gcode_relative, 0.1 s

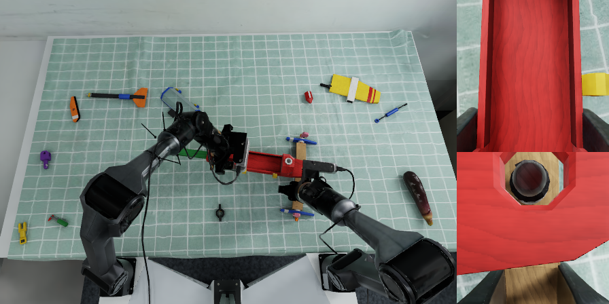R 220 -218 32, 27 -5 -96, -16 -99 0, 30. L 305 -31 84, -11 -48 -87, -98 19 2, 58. Camera 6 0 928, 36 -1 -93, -2 -100 0

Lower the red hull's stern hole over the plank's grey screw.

T1 G91 G1 X0.0 Y0.0 Z0.0 A0.0 B0.0 C0.0 S17.1
T2 G91 G1 X0.1 Y-0.1 Z-2.3 A0.0 B0.0 C0.0 S44.9
